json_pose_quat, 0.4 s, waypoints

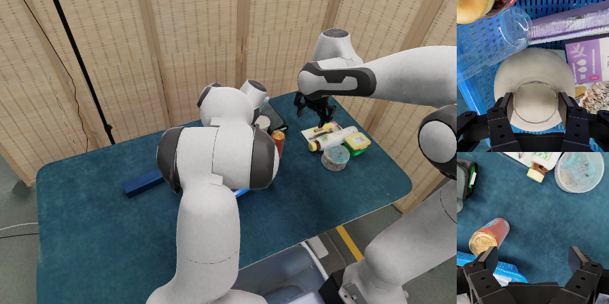R 506 -266 267, 0 0 -100, -86 -51 0, 75. L 561 60 129, 1 41 -91, -97 -22 -11, 47. Camera -138 252 1035, 60 -20 -77, -32 -95 0
{"right": {"position": [0.506, -0.266, 0.267], "rotation": [0.001, -0.869, 0.494, 0.001], "gripper": 0.075}, "left": {"position": [0.561, 0.060, 0.129], "rotation": [0.169, -0.770, 0.602, 0.123], "gripper": 0.047}}

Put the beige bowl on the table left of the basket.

{"right": {"rotation": [0.002, -0.870, 0.494, 0.001]}, "left": {"position": [0.558, 0.070, 0.189], "rotation": [0.137, -0.777, 0.607, 0.100], "gripper": 0.030}}
